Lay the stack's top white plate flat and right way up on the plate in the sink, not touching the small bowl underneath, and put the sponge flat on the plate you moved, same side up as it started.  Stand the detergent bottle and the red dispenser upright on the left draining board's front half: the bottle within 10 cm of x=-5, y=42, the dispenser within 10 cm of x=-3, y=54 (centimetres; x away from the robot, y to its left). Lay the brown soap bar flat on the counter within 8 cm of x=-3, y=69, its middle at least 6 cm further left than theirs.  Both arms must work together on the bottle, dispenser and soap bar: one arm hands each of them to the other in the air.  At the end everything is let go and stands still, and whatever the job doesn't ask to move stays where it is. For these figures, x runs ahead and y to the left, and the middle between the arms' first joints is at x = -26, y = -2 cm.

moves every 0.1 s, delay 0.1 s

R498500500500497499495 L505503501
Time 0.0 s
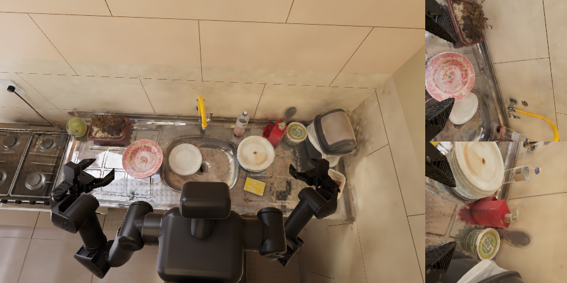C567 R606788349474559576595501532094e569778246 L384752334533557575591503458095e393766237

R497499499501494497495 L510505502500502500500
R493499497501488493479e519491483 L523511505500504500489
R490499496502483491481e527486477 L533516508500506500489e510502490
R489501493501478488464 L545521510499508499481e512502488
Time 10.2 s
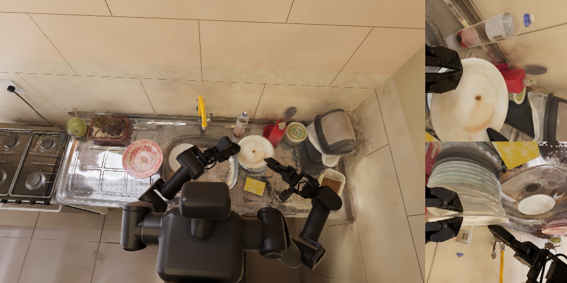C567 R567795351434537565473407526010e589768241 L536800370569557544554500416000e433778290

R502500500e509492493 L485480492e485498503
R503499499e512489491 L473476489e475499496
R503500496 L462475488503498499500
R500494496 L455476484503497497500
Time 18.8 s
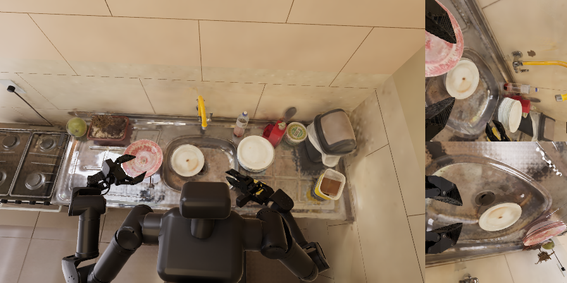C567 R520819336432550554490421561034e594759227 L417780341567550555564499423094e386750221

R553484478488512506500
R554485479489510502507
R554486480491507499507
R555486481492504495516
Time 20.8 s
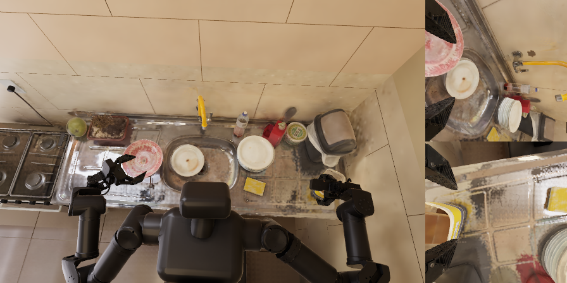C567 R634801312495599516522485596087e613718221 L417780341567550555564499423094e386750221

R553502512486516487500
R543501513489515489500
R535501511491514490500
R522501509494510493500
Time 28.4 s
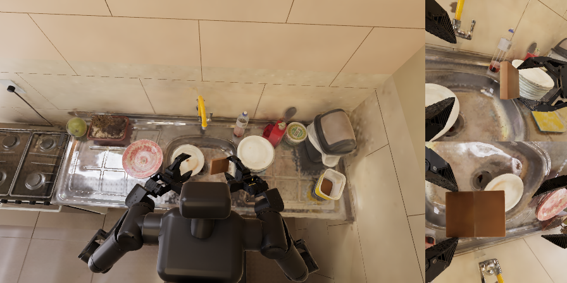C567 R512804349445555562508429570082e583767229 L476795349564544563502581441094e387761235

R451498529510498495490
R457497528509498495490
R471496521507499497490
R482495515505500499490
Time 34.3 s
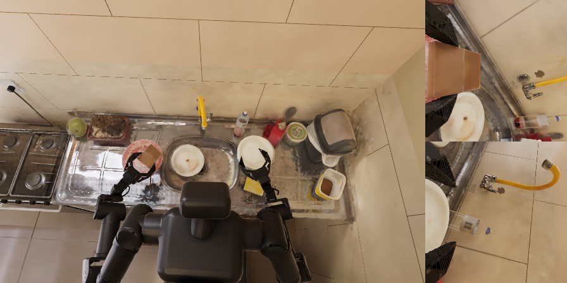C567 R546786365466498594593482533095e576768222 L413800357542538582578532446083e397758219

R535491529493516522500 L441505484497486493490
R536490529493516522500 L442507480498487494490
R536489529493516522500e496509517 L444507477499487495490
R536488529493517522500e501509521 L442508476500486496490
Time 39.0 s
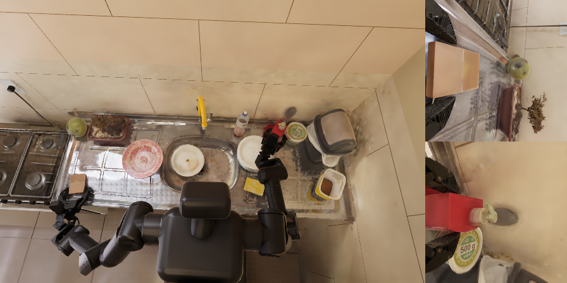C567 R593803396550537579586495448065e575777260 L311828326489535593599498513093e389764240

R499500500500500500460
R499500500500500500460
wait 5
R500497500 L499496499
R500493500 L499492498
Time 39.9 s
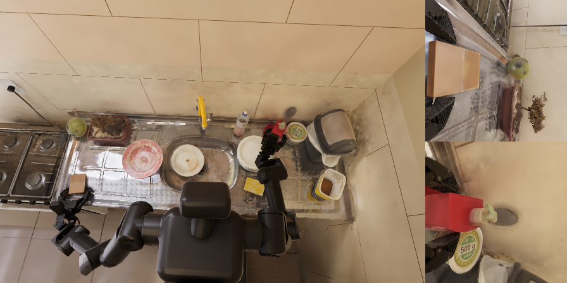C567 R593803396550537579586495448066e575777260 L312828327489535593599498513094e389764240

R501481500 L501484496
R503470501 L503478494500501500500
R504453503 L514476497501506499500
R504445503 L523476502501510497500
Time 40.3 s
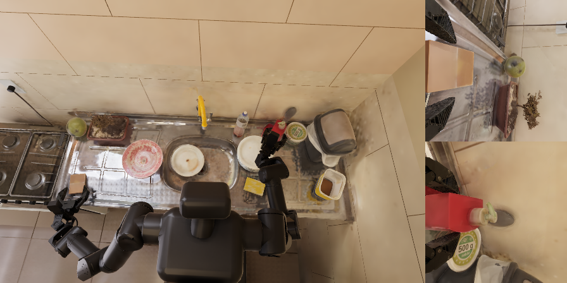C567 R591799395549539578586494449066e575777261 L313823326490535593599497512094e390763235

R504436504503500500490 L537481508501514496500
R504433503503500500490 L547483513502518495500
R498436497507498501490 L553487515503520494500
R491443491509495503490 L553488517503520494500
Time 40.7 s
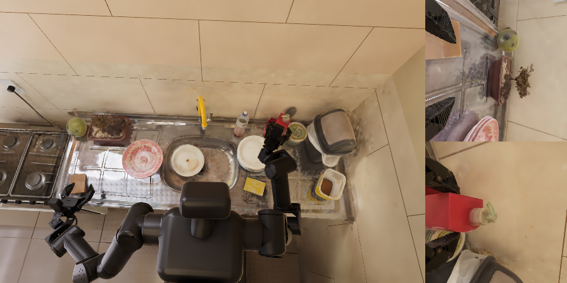C567 R591780394548540578586494450066e577775267 L327815328510533594599491492094e390760229

R479460477511490505490 L554488518503520494500
R474469468513488506490 L554487518503520494500e499505508
R466482461512485506490e504499433 L554487518503520494500e499506511
R464487460513484506490e502493427 L553485519503520494500
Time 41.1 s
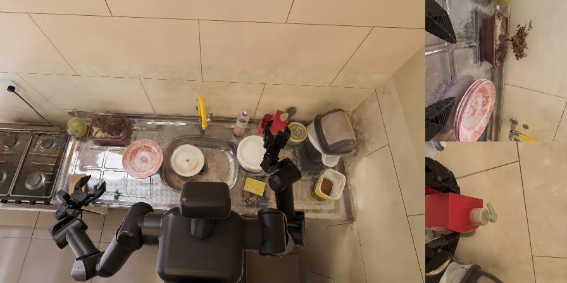C567 R580760386531527591593510466066e580774255 L353810335543527586590483460094e389760232

R461496463510482503490 L555486519503521494500
R457506467506479499490 L555486519504521494500
R452513474504476494490 L555486518504520496500
R449517479503475491490 L555485517505519499500
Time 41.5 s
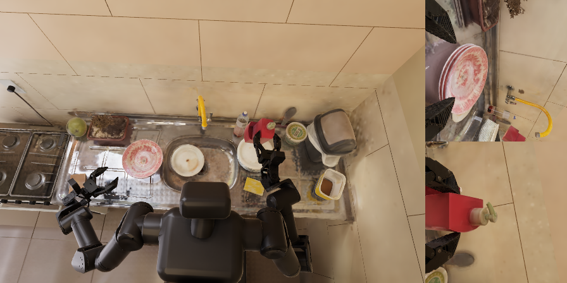C567 R561757375502513599599515496066e582769232 L375805341568519571573478435094e387762237

R447521481502474490490 L556485515507519502500e502508513
R447519482503473489490e520484498 L556485513508519504500e503508513
R447518483503473489490e519489508 L556483513509518506500
R447517484503474490490 L556484512509518507500
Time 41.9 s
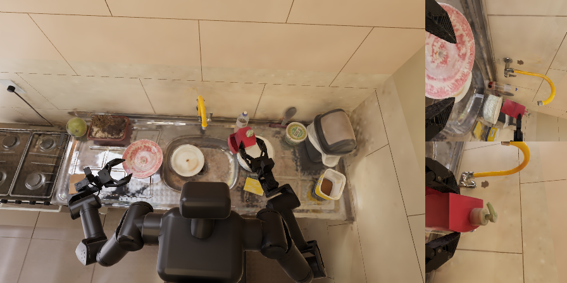C567 R538765368466513593594500535066e591761227 L398799345584516552554487417094e387764243

R446514485504473490490 L556484512509518506500
R446513485505473489490 L557484512510518506500
R447512486505473489490 L557484512510518507500
R446511486505473490490e504507542 L556483511509518507500
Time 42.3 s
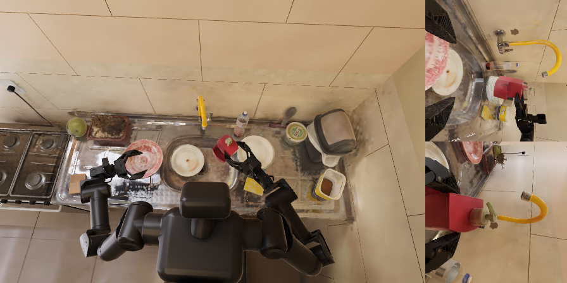C567 R515774361435518574573486567066e598759237 L421793349593518532532503405094e388766249

R447509488506473490490e497511545 L556482512510518507500
R446508488505473491490 L556483512510518506500
R452506491505476492490 L556483512510518506500
R457504493505479493490 L556483512510518507500e499499540
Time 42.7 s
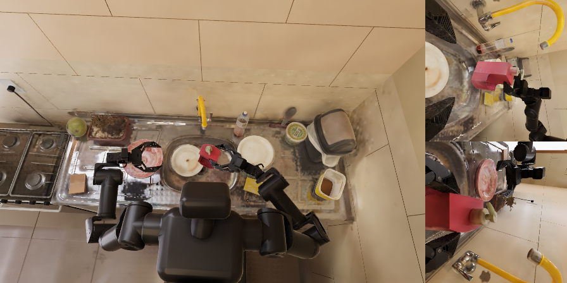C567 R494781354415527544538475589066e598762254 L444788353596525511506518402094e388767261

R470501497504486495490 L550484511509516506500e500497539
R480498499504491497490 L544486510508514505500
R491497501503496499490 L530490507505510504500
R496495501e495504502 L520492505503506502500
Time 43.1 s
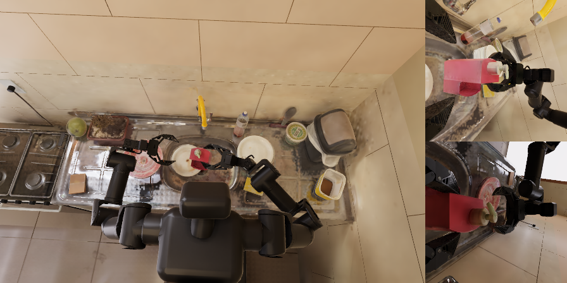C567 R483784353410532529520470593066e595765265 L461783355595531495486528405094e389767274

R499495502 L508496502502503501500
R500496501 L503499500e497497503
R500497501 Le496496501
R500497501
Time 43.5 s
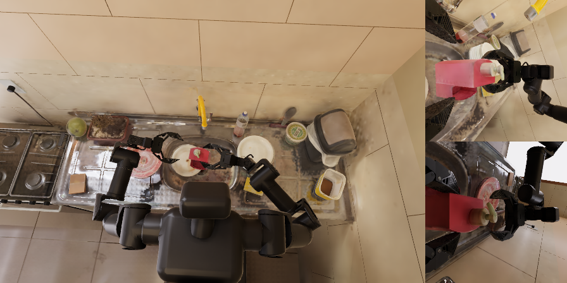C567 R482783353410532529519470593066e594765266 L466781356594533491480531407094e390767279

R500497501
R500498500
hold
hold
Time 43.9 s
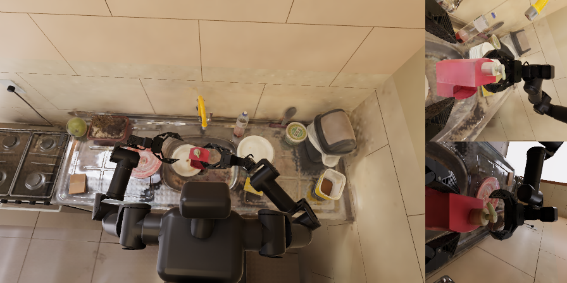C567 R482783353410532529519469593066e594765266 L466781356594533491480531407094e390767279

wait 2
L503501499
L507502499500499500500
L515505497500498500500
L520507495500498500500
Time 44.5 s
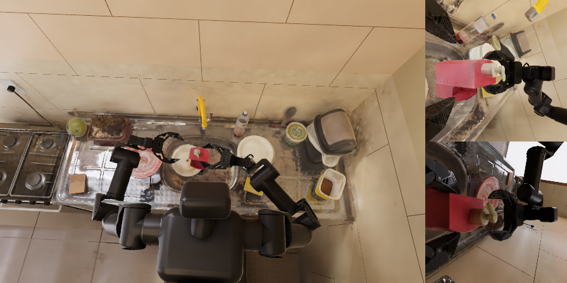C567 R482783353410532529519469593066e594765265 L468782357594533492481531407094e390767278

L521508494
L520508496
L520507497
L520506498
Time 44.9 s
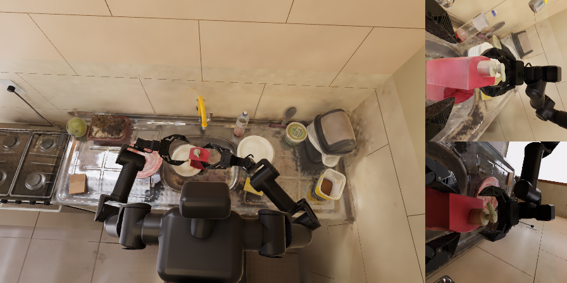C567 R482783353410531529519469593066e594765265 L475784355594533494483531407094e392769277

L518505499
L517505499
L513503499
L509502498
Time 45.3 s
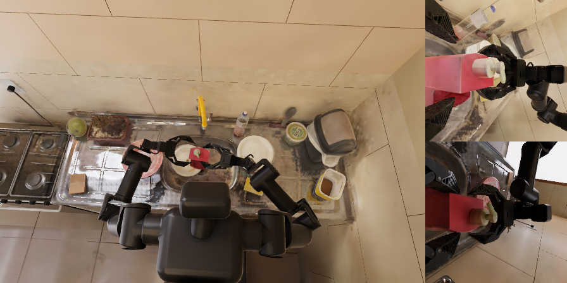C567 R482783353410531529519469593066e594765265 L482787355594533494483531406094e395771277

L505501499501499500460
L503500499500499500460
L501501498500500500460
L500500499500500500460
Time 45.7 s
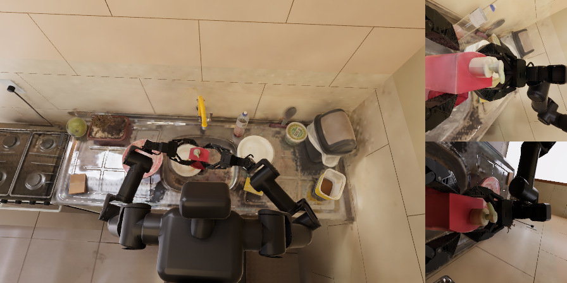C567 R482782353410531529519469593066e594765265 L484787355594533494483531406070e396771277

L500500500500500500460
L500500500500500500460
L500500500500500500460
hold
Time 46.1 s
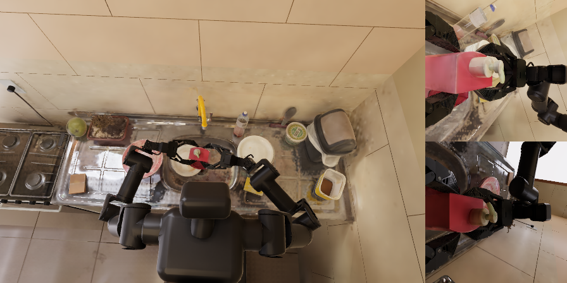C567 R482782353410531529519469593066e594765265 L484787354594533494484531406066e396771277

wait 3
R500500500499500500530
R500500500499500500530
R501500500500500500527
R501502500500500499516
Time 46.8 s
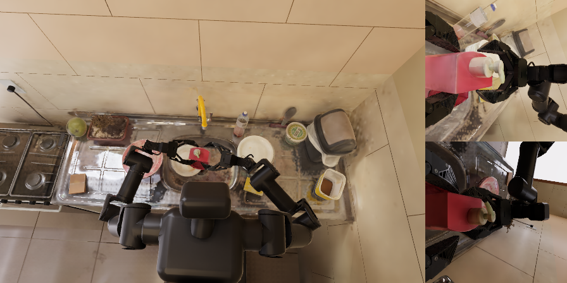C567 R482782353409531529519469593084e594765265 L484788354594533494483531406066e396771277

R505501499500500499505
R509499498
R518495495 L495497499500498499490
R526493492 L489496499499496498490
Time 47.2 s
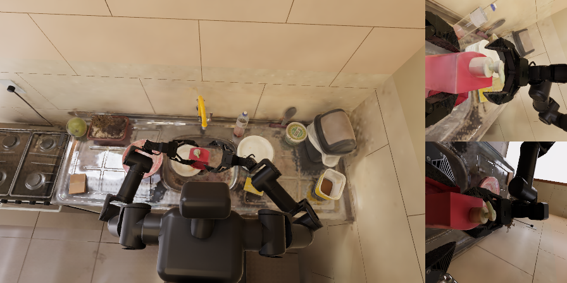C567 R484781353410531529519469593095e595765265 L484788354594533494483531406066e396771277

R535495498498503500500 L475495498498491496490
R540498505496505501500 L464494497496486494490
R543502518494510503500 L452494494495482493490
R545506528492514503500e502499484 L446493492494480492490
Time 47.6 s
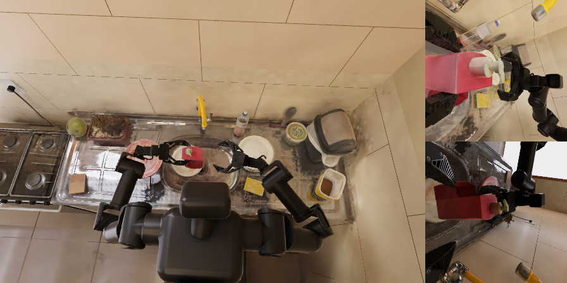C567 R498777353410530533525472593095e602759259 L472784355596526508501528404066e392770265

R545509535491516504500e496505487 L442493492494479492490
R544508538491516505500 L443493492494479493490e508495448
R544509540491517505500 L443492492494479492490e514497452
R544507540491518505500 L443490492494479491490
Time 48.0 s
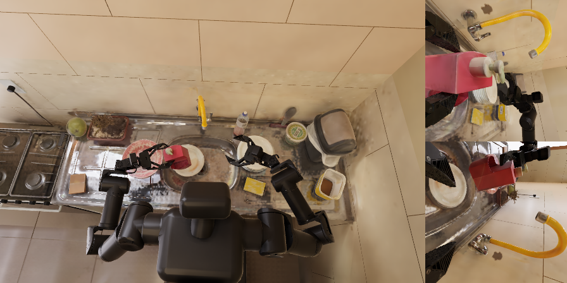C567 R516780366417529548546486588095e601759255 L450780353592516534532518407066e390767245

R541508537492518506500 L442492493494478492490
R540507536493518505500 L443492492494479492490
R537508535494519505500 L445496488495480494490
R536506534495519505500e482516502 L446499486495480497490e521493469
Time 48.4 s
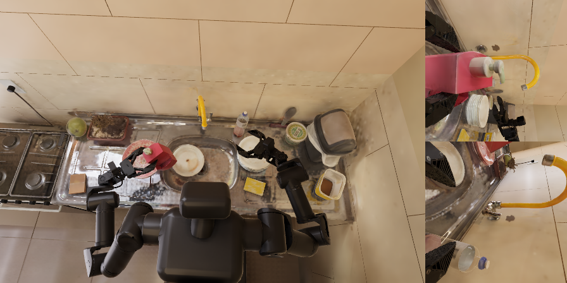C567 R534784381430529565568499574095e599762255 L426777352580510560560504420066e396764229

R531507529495516505500e481516503 L447504480495480499490e522491468
R528504527497515504500 L448506477496481501490
R520502520498511503500 L449511474496482503490
R512501512498506502500 L450511473496482503490
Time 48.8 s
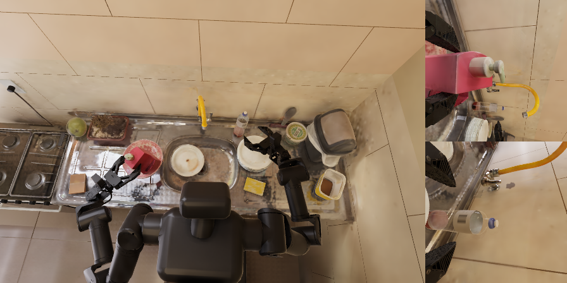C567 R546786392444530578582507556095e593767256 L404779345560514579580499439066e403760217

R506501506499503501500 L450512473495481503490
R502499502 L450512473495481504490e509479476
R500500500 L450512473495482504490e505477478
L451514471494483503490
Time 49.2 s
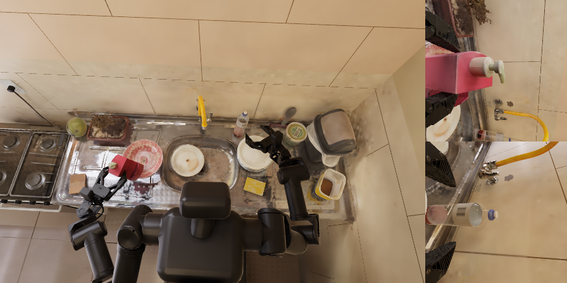C567 R549786394447530579584509553095e592768257 L383783336536521591593501463066e410755208

L450514471495482503490
L450513472496482503490
L452513476496484503490e496485491
L455513481496487503490e488483493
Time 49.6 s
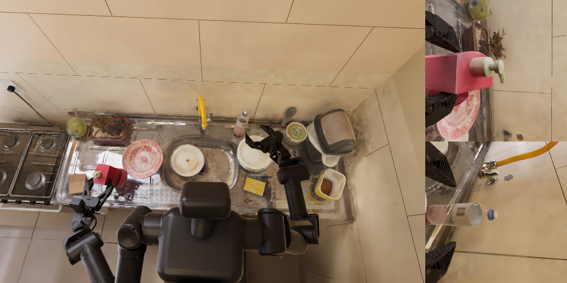C567 R549786394447530579584509553095e592768257 L362788326510527596599503488066e413751203

L463517488496493502490
L466518493498495500490
L472514500
L476512503e479501511
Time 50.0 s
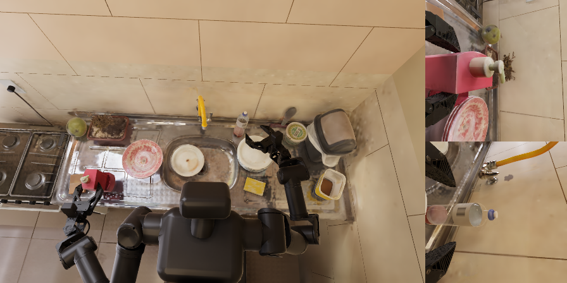C567 R549786394447530579584509553095e592768257 L347795322499531595600504499066e407749204

L484508504e481497507
L491507501
L497504500
hold
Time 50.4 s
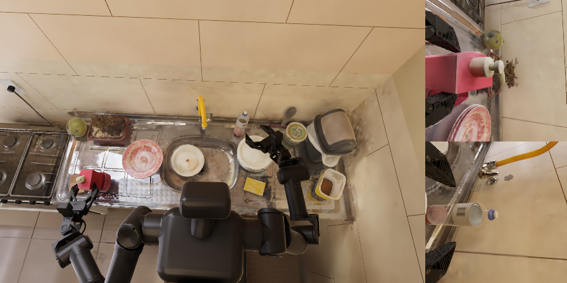C567 R549786394447530579584509553095e592768257 L340798323499531595600505500066e402749207

L501499502
L501499502
hold
hold
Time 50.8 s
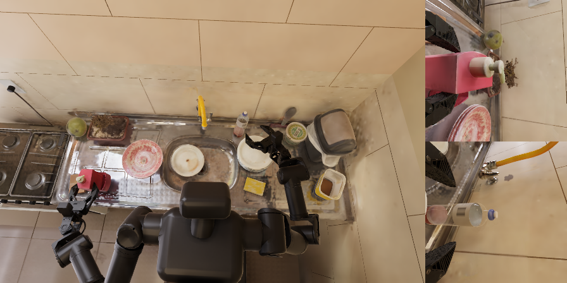C567 R549786394447530579584509553095e592768257 L341798323499531595600505500066e402749207

hold
R498501503 L499503500500500502490
R496503507501500501500 L499506499499500503490
R490505514503500502500 L498512498498499504490
R485507519504500503500 L497515498497499505490
R482507521503499503500 L498515499498499503490e495499502
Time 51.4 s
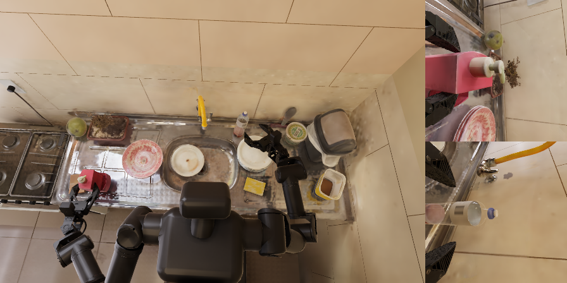C567 R547788397447527581585509552095e589769260 L340801323497532595600510499066e402750208

R483507522503499502500 L498512500e493498502
R484503522 L500509499
R484503519 L499506498
R486500518 L499502499
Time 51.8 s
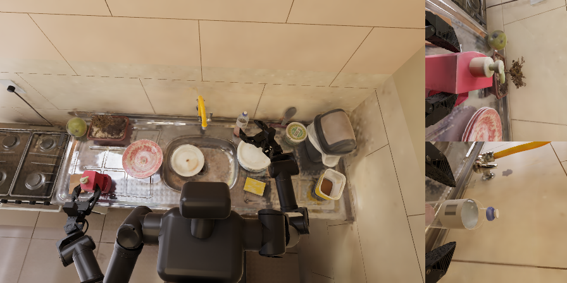C567 R541792405446524581584510553095e584772267 L340805323496533594599512500066e401750208

R488501517
R491500513 Le494494499
R493499509e491503508 Le493493499
R497498505501500500460e493502504 L500502498499500500529
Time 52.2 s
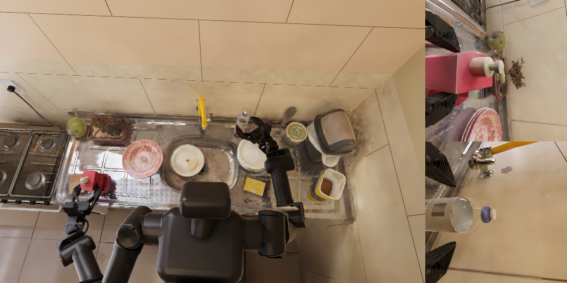C567 R537793411446523581584510553095e581772272 L340805323496533594599512500066e400749208

R498498502501500501460 L499501499500500500529
R500498501501500500460 L499501499500500500526
R500499501500500500460 L500502499500500500514
R500500500500500500460
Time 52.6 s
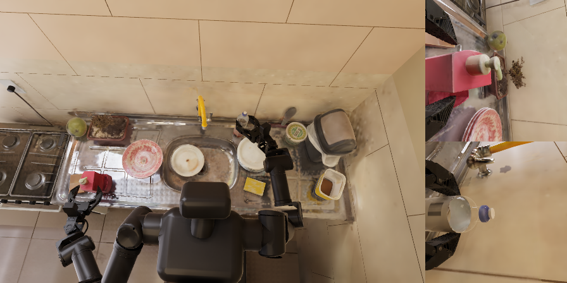C567 R537793412446522581584510553061e579773273 L340805323496533594599512500092e399749208

R500500500500500500460
R500499500500500500460
R500499500500500500460
hold
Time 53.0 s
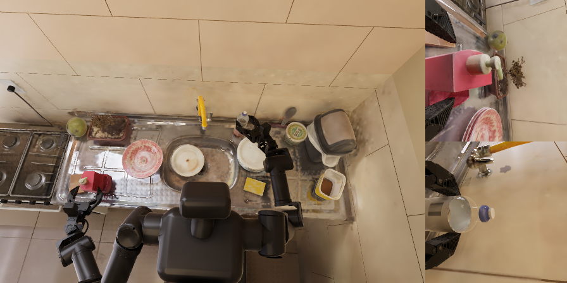C567 R537793412446523581584510553060e579773273 L340806323496533594599512500094e399748208

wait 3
R500496500 L500498496
R500493501 L500497492
R500485501 L501493482
R501478501 L502490475
R495471499502498499490 L504489469
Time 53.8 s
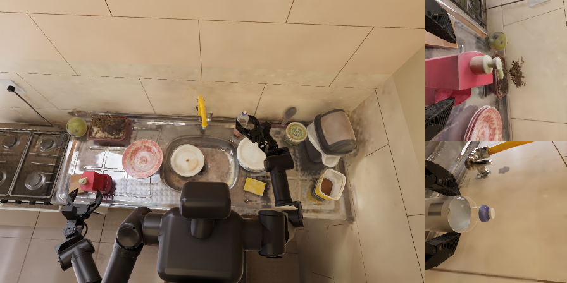C567 R536791411446523581584511553060e579773273 L340805319497533594599512500094e400747207

R490471496502496498490 L507487467500501499500e509478483
R478476489502492496490 L518490476500503497500e506477485
R468481483503489495490 L529495486499506495500
R459489475503487495490 L545498501500509492500
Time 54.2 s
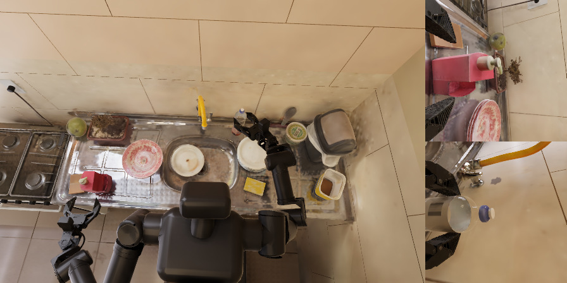C567 R530781408441524577580506560060e582771274 L344800307500533595600509497094e404740200

R456494470503487495490 L552499509501510490500
R457499464502488497490e497505491 L559500515502511489500
R459504459500489498490e495507486 L559501516502512489500e495491498
R459506457499490500490 L560500516502512489500e491492500
